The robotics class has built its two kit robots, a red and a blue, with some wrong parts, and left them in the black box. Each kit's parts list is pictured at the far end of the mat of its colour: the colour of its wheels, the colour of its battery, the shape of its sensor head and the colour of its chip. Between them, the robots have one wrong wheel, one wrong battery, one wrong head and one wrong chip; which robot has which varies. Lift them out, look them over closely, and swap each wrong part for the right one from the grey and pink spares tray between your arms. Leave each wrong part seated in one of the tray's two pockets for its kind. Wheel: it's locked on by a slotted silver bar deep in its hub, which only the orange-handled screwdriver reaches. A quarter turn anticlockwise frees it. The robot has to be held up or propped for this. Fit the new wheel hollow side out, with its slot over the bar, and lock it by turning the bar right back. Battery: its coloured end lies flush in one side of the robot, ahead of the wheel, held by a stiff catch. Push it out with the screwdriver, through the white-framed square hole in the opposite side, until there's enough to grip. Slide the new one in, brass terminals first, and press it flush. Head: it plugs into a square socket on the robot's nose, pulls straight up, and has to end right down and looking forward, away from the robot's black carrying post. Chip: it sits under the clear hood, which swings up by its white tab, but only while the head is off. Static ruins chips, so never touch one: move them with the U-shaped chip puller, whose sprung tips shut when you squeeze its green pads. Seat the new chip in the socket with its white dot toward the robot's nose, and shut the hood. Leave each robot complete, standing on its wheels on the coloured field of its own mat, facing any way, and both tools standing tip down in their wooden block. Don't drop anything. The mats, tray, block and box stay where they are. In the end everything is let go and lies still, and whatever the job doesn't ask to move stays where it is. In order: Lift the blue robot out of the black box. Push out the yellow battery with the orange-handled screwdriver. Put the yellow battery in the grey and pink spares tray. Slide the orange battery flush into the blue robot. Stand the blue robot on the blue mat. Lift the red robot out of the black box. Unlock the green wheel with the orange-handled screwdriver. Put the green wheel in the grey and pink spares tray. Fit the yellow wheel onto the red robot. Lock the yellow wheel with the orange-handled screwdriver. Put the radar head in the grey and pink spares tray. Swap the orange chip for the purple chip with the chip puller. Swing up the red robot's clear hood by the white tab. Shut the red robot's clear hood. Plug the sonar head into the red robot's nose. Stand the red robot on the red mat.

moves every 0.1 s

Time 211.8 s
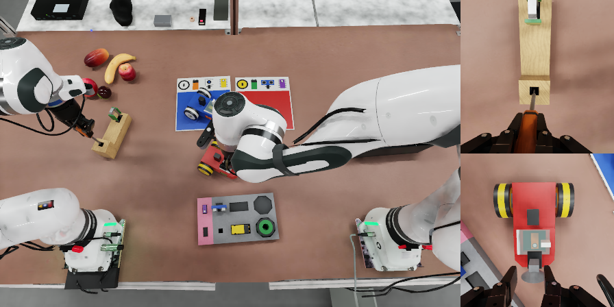C569 R507703319501600499547501588036e604576285 L375694341496598483597500476020e390563251

R502501501
R502500501
R501499501
R501498501
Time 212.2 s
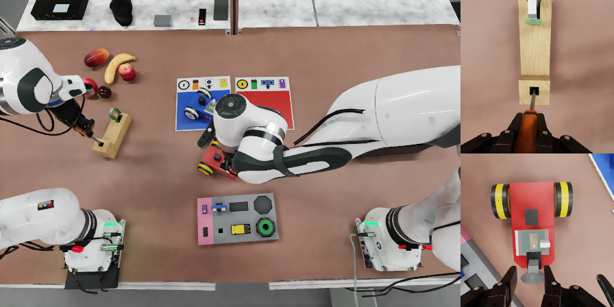C569 R507704319500600500549500587036e604576285 L375694341496598483597500475020e390563251

R501498501
hold
hold
hold
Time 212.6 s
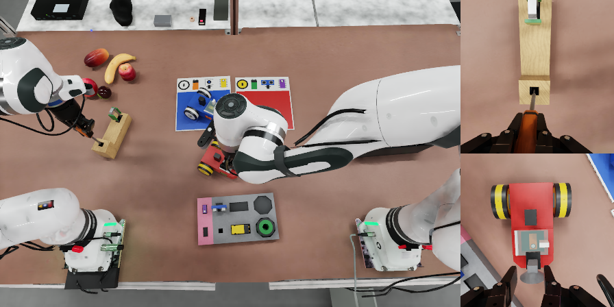C569 R507704320500600500548500588036e604576285 L375694341496598483597500475020e390563251

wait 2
R500507500 L500502499
R500513500499499500500 L499504499
R500521500 L499505499
R498528501 L499507499
R496533501 L500509499
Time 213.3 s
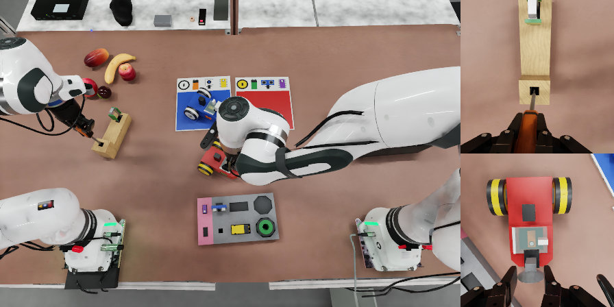C569 R509707319500600500548500588036e604576285 L375694341495598483597500475020e390563251

R494536502 L500511499
R493533502 L500511499
R492528502 L500510500
R492520502 L500509501
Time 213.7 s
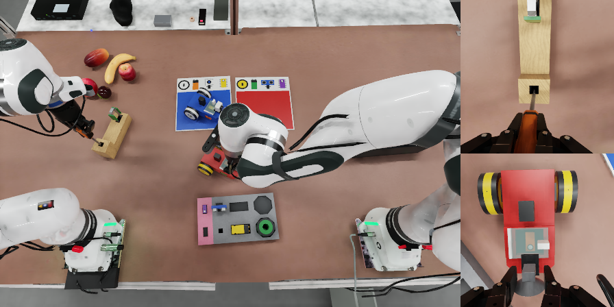C569 R510714319501600500548500588036e601578287 L375695341495598483597500475020e389563251

R492513502 L500509502
R492509502 L500509502
R492508502 L500509502
R492508502 L500508501
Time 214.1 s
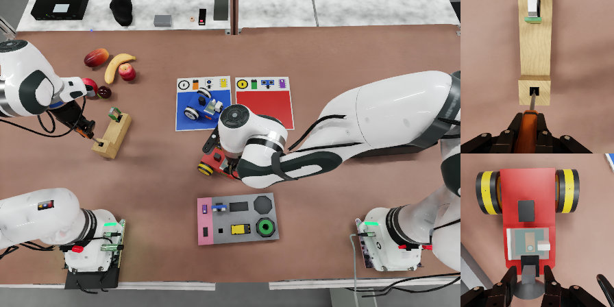C569 R510715319501600500548500588036e601579287 L374696341495599483597500476020e389563252

R492508502 L500506501
R492508502 L500503501
R493507502
R493505502
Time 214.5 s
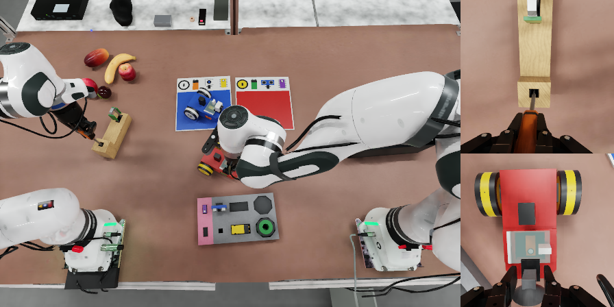C569 R509716319500600499548500588036e599580288 L374697341496598483597500476020e389563253

R495502502 L500498500
R497500501 L500498500
L500498500
R502498500 L500498500
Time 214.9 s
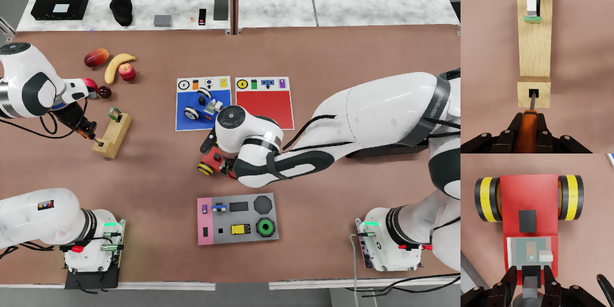C569 R507717320500600499548501588036e598581289 L375697341495598483597500476020e389563253

R502498499 L500498500
R503498499 L500498500
R503498499 L500498500
R503498499 L500498500
R503498499 L500498500
R503498499 L499498500
R503498499 L499498500
R503498500 L499498500
R502498500
R502498500
R502498500
R502498500
R502498500
R502498500 L500500498
R502498500 L500500498
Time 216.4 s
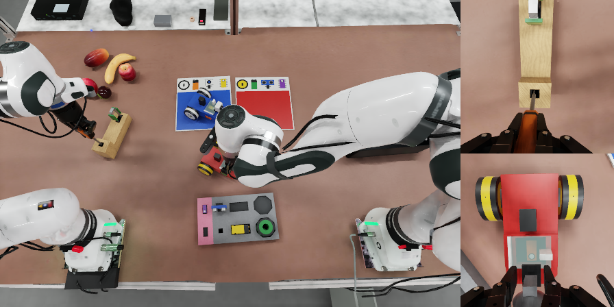C569 R507717320500600499547500588036e598581289 L374697341495599484597501476020e389563253

hold
hold
hold
hold
hold
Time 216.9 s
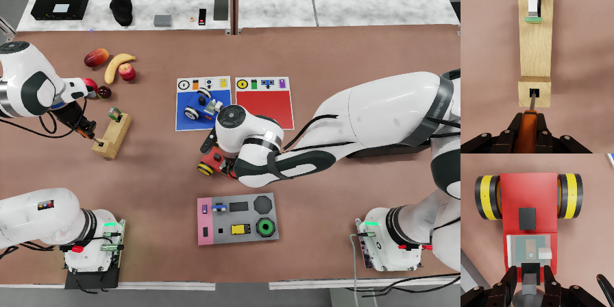C569 R508717320501600499547500588036e599581288 L374697341495599483597501476020e389563253

hold
hold
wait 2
R499501500500500500464 L500509500
R499501500500500500464 L500518500
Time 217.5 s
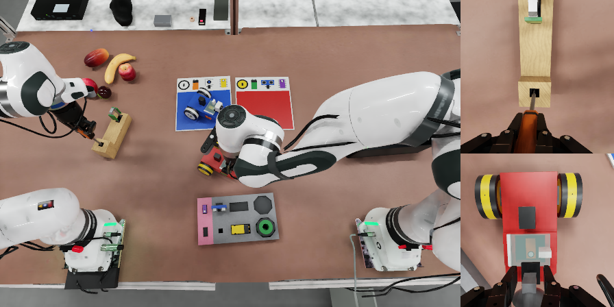C569 R508716320501600499547500588028e599581288 L374697341495598483597501476020e389563253

R499501500500500500465 L500529500
R499501500500500500480 L501539501
R499501500500500500484 L502541502
R499501500500500500484 L502539503
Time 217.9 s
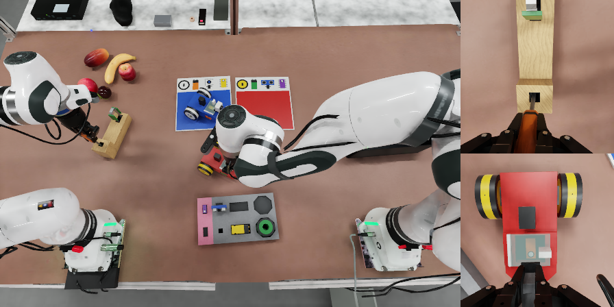C569 R508716320501600499547500588016e599581288 L374704340495599485597501475020e388562257

R499501500500500500484 L502533503
L502527504
R499498500 L502523503
R499496500 L502520503
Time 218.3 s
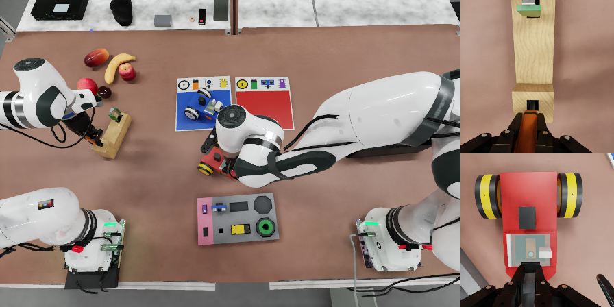C569 R508716320501600499547500588016e599581288 L374709340495599484597501475020e386562263

R500494500 L502516503
R500492500 L502513503
R500486500 L502511503500499500521
R501482499 L502510503500499500521
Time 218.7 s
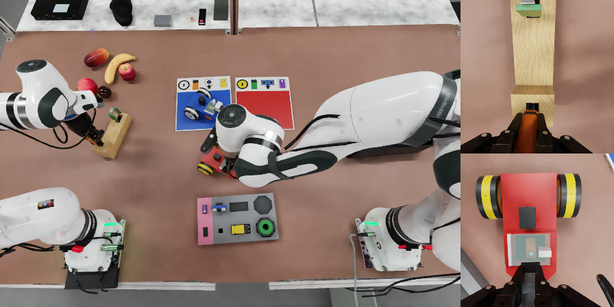C569 R508716320500600500547500588016e599580288 L374711340495599484597501475020e386562265

R501477499 L502509503500499500521
R501474499 L502507502499499500513
R500467493499503500490 L501504501
R499462488499505500490
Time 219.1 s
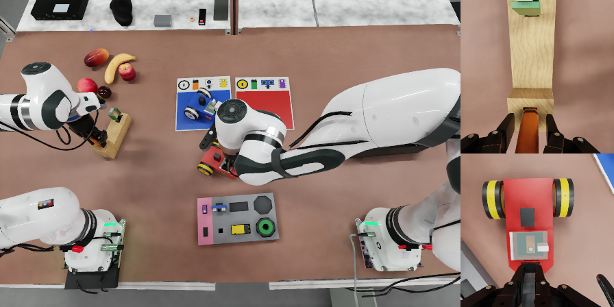C569 R508709320500600501547499588016e602577286 L375714340495598483597501476041e385562268

R494460466498516500490 L500498503
R489461445498527500490 L499497503
R484470423498535500490 L500498502
R483479410499539499490 L500498500
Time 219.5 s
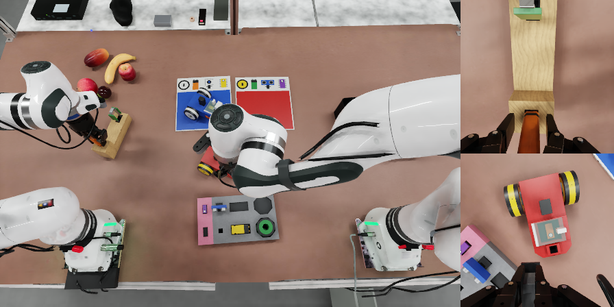C569 R505699310500600501563500578016e606574281 L374713341495598483597501476041e385562269

R484491406499541499490
R485499407499543499490 L500499498
R486511416499542499490 L500499498
R486521425499542500490 L500499498
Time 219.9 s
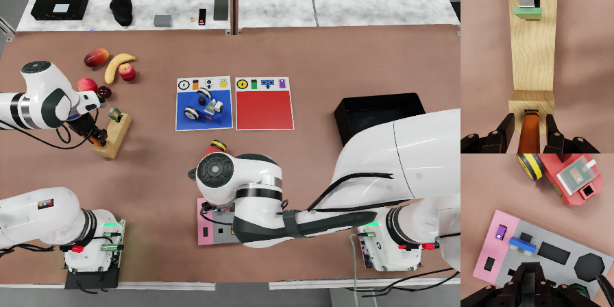C569 R500697281501600500589499546016e605573273 L374713341495598483597501476041e385562269

R486532443500536500490
R485542457500530500490
R486546474500522500490
R487546485500517500490
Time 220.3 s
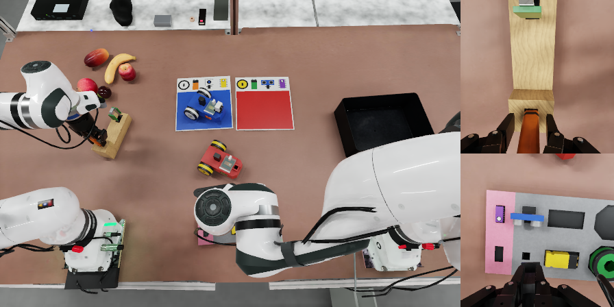C569 R498706264501600499599499515016e599576270 L374713341495598483597501476041e385562269

R488539494501511500490
R489533498501507500490
R489521499501505501490
R488512498501504501490
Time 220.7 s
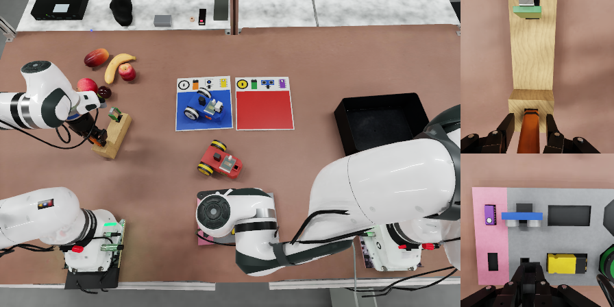C569 R498715263501600499600499510016e595579270 L374713341495598483597501476041e385562269

R488507498501503501490
R489505498501503501490
R489505498
R489505498
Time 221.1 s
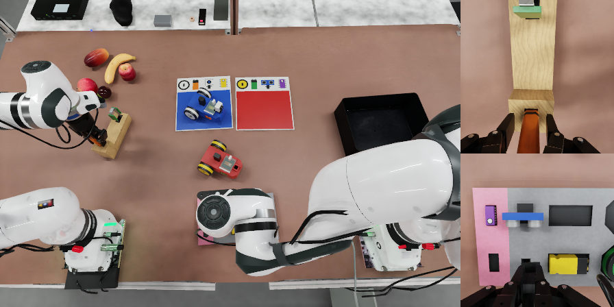C569 R498715263501600499600499509016e594580270 L374713341495598483597501476041e385562269

R490505498
R492505499
R495504500
R497502501
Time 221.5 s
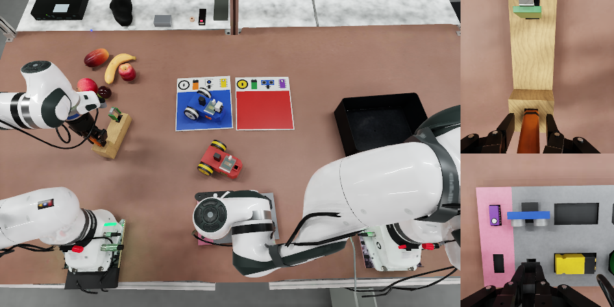C569 R496716262500600500600500507016e593581270 L374713341495598483597501476041e385562269

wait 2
R502498500
R502498500
R503498500
R503498500
R503498500
R503498500
R503498500
R503498500
R503498500
R502502500
R502506500
R502509500
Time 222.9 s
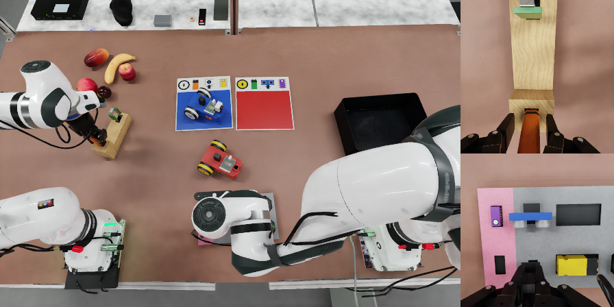C569 R495717263501600500600499507016e592581270 L374713341495598483597501476041e385562268

R502512500
R501512500
R500510500
R498509500
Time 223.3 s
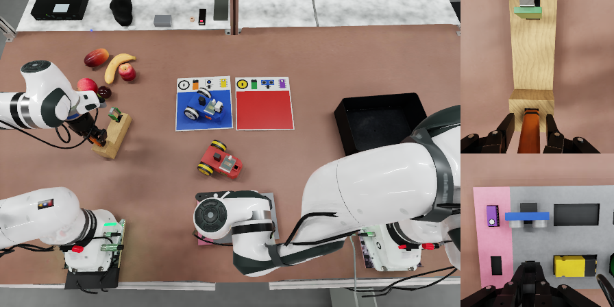C569 R496718263501600500600499507016e592581270 L374713341495598483597501476041e385562268

R498508500
R498508500
R498508500
R498507501
R498506501
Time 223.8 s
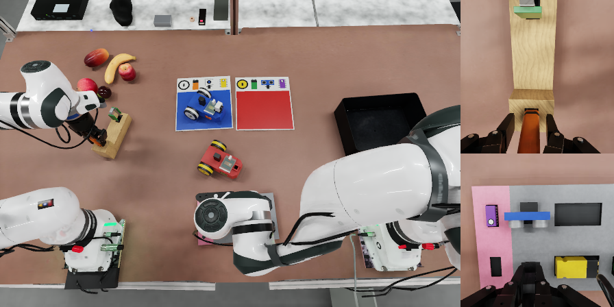C569 R496719263501600500600499507016e591582270 L374713341495598483597501476041e385562268

R498503501
hold
R498498500
R498498500
R498498500
R498498500
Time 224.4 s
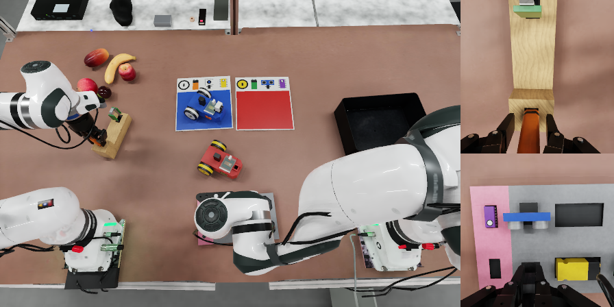C569 R496720263500600500600500507016e591583270 L374713341495598483597501476041e385562268

R499498500
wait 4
R501501500
R501502500
R501502500
R501503500
R501504500
R500504500
R500506500
R500508500
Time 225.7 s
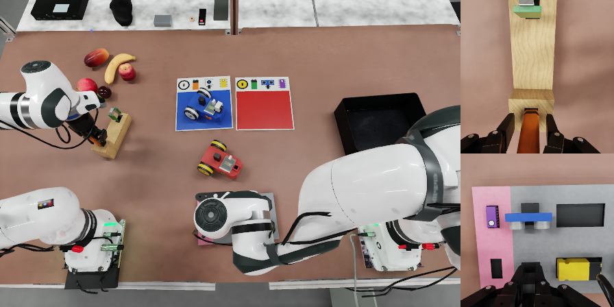C569 R495720263500600500600500507016e591583270 L374713341495598483597501476041e385562268

R500507500
R500506500
R499505500
R498504500
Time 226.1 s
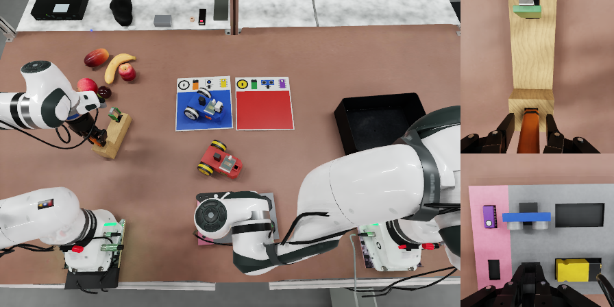C569 R496721263501600500600499507016e590583270 L374713341495598483597501476041e385562268

R498503500
R498503500
R498503500
R498503500
R499503500
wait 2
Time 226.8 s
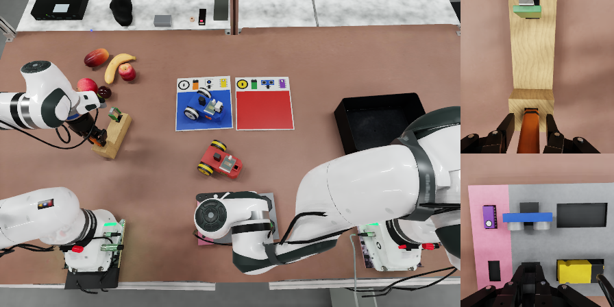C569 R495722263501600500600499507016e590584270 L374713341495598483597501476041e385562268

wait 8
R500503500
R500508500
R500510500
R500512500
R500510500
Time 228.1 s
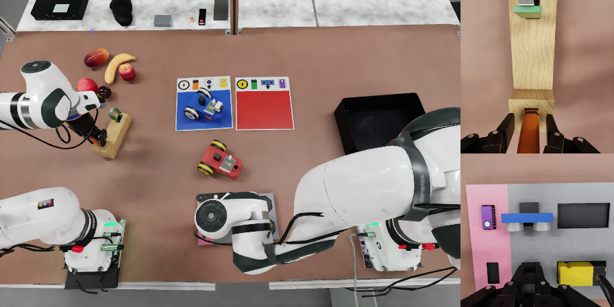C569 R495724263500600500600500507016e589584270 L374713341495598483597501476041e385562268

R500507500
R500504500500500500520
R500503500500500500520
R500502500500500500520
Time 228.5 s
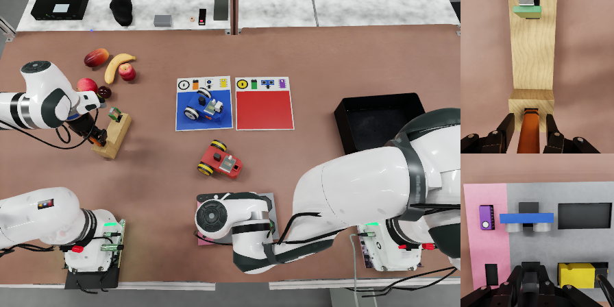C569 R495725263500600500600500507025e588585270 L374713341495598483597501476041e385562268

R500502500500500500512
hold
hold
hold
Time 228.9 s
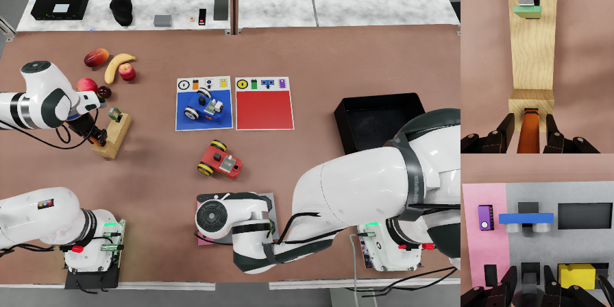C569 R495725263500600500600500507036e588585271 L374713341495598483597501476041e385562268

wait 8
R500491500 L500492501
R500483500 L501484503
R500472500 L502473504
R503463500 L502465505
R507455500 L503459506
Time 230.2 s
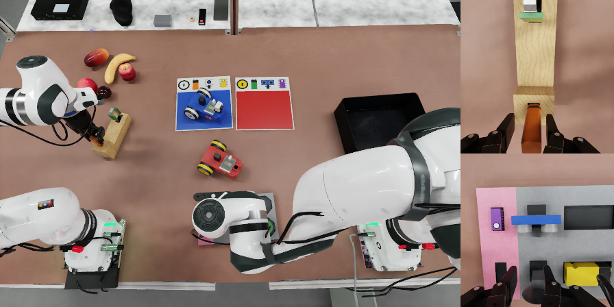C569 R493721264499600501600501507036e589584270 L374707342493598484597503476041e387562263

R510450499 L504458507
R514447512493503501494 L505458508500502498500
R518446525487507503494 L506459510499504497500
R524454550479511506494 L508469517500516495516
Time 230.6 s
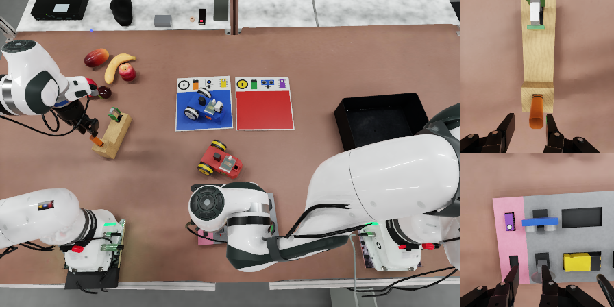C569 R491709265497600497600503503031e595579271 L374697344492599485597504475041e389563255

R532463571474513508500 L510478524500528492516
R537476583471514509500 L512491531500540491515
R537485586470515509500 L512500535499548490500
R535490581469514509500 L512508540499552491500
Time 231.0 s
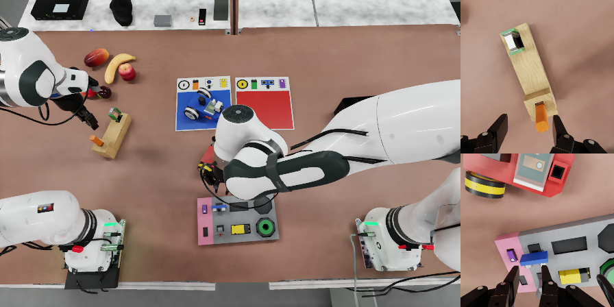C569 R497702291486595472598509484030e604575282 L377691350494599490582500443057e387563253

R529491576468514509500 L510513544499555492500
R522494573467513509500 L509517547499556493500
R513497574466513509500 L507518548499557494500
R505509568467511509500 L506518547500555496500
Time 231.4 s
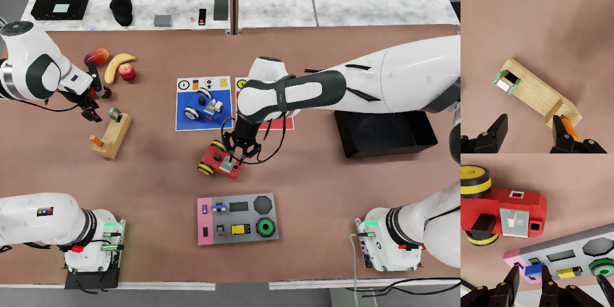C569 R509700317475582448593506464030e608578295 L381692361497600496538497408057e384562261

R499520562469510509500 L505518546500554497500
R491528542474508508500 L503522541500547498500
R485531525478506508500 L502526536500541498500
R480522504485503508500 L500529526499527499500
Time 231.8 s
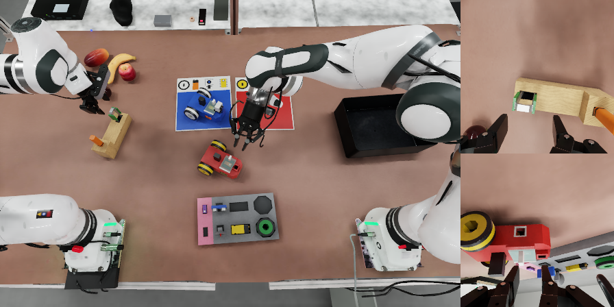C569 R513711335466564431588496453030e605593314 L383696372500600500485500401057e382562272

R477511491491501508500 L498531518498515500500
R480498489495499507500 L497524512498508500500
R484488491497499507500 L497517510498504501500
R488485495498500507500 L496511509498503501500
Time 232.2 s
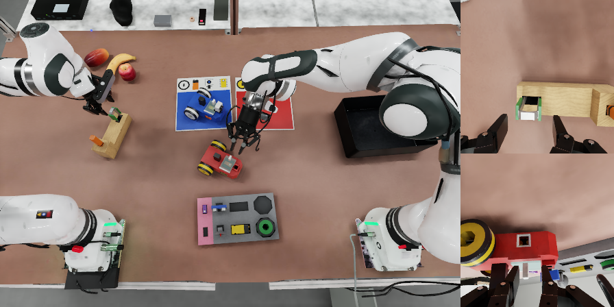C569 R510716333465561429588495453030e602599318 L384701373501600500477500403057e382563278

R491485497498500506500 L496507508498502501500
R493486497498500506500 L496507508498502501500
R493487497498500506500 L496507507498502501500
R495488497498500505500 L496508506
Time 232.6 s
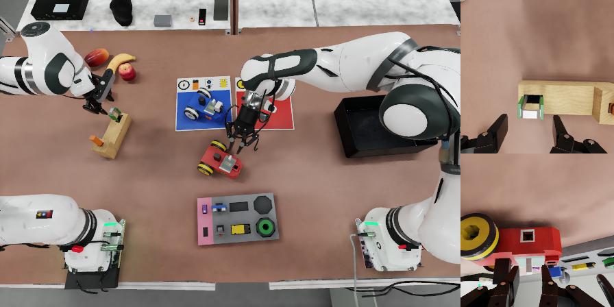C569 R508714333464559428588497453030e602599318 L383702375500600500476500403057e381564279

R497491498498500504500 L498507504
R500493499 L499505502
R502495500
R502497500
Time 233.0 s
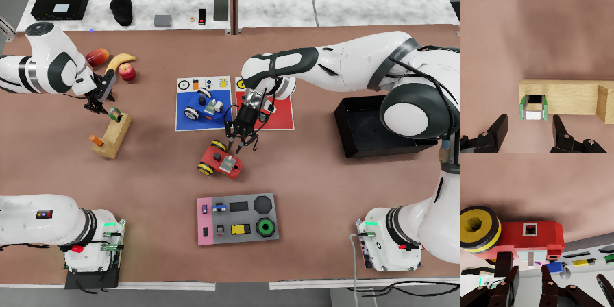C569 R507713332462557427588499453030e603599318 L383704376500600498476498403057e381564283

R502498500 L500497498
R501499499 L500496498
R501500498 L500496498
R501500498 L500497498
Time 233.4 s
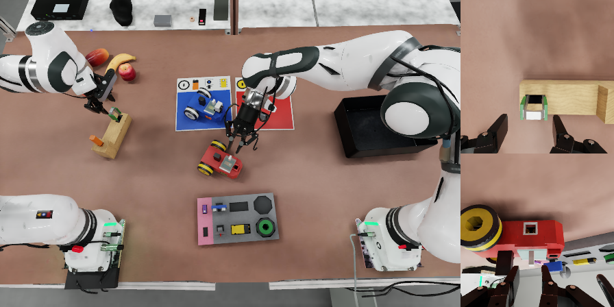C569 R507712332462557427588499453030e603599318 L383704376500600498475498403057e381564283

R502501498 L500497498
R502501499 L500497498
R502501499 L500497498
R502501499 L500497498
R502501499 L500498498
L500499498
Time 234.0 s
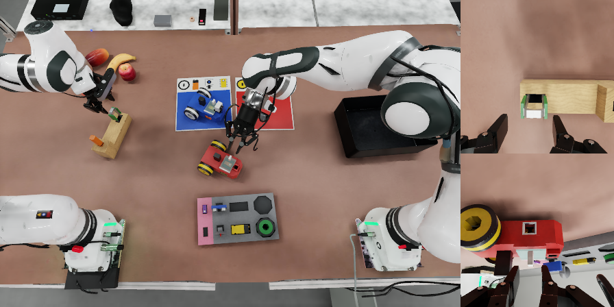C569 R507712332462557427588499453030e603599318 L383703376500600498475498403057e381564282

L500501497
L500502497
L500502498
hold
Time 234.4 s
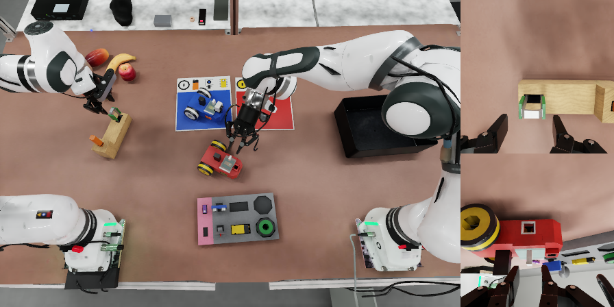C569 R508712332462557427588499453030e603598318 L383703375500600498475498403057e381564282

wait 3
R497505497 L500506500
R494508492501500500500 L500512500502500499500
R490512486 L500521500
R487515481 L500528500
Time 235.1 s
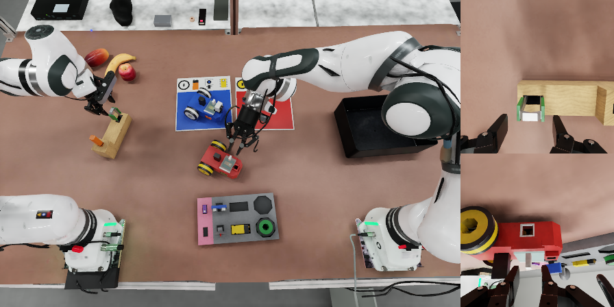C569 R507714330462558428588498452030e603598318 L383705375500600500475500403057e381564282

R487515481 L500532501
R488513485 L500534504
R490510491 L500531506
R492507496 L499526506
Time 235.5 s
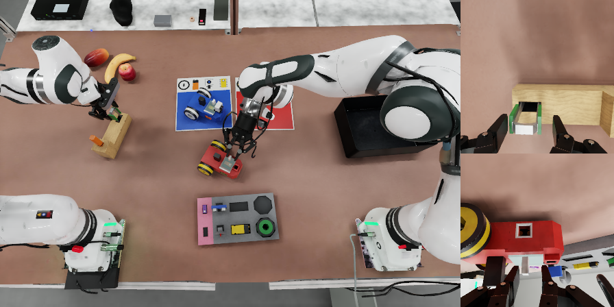C569 R506716326463558428588498453030e602598316 L383712374500600500475500403057e381565286

R493506498 L499519506
R493505499 L499513507
R493505499 L498509507
R494506499 L498507507
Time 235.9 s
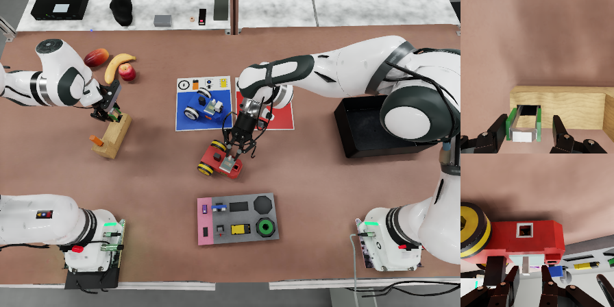C569 R505716326462558428588499453030e601598316 L383714373501600500475500403057e381566288

R495505499 L498507507
R495504500 L498507507
R496502501 L499507507
R496500503 L499506506
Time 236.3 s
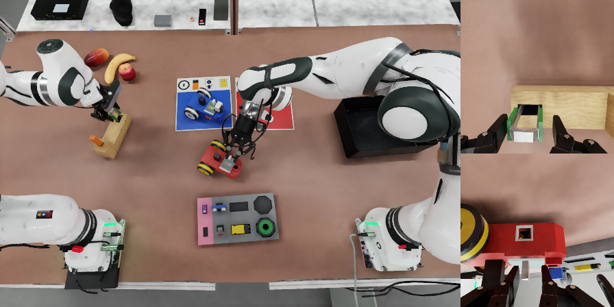C569 R505718325462558428588499453030e601599317 L383715374500600500475500403057e381566289

R497499503 L500505505
R498499502 L500502503
hold
L499498499
